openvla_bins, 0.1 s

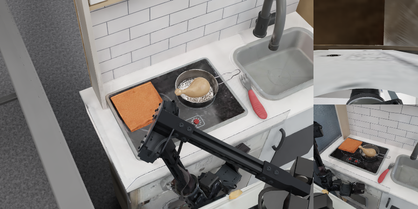R 195 115 938, 68 -58 44, 2 -60 -80, 41. Camera 766, 0 -58 -81

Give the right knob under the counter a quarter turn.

128 128 128 127 127 129 0
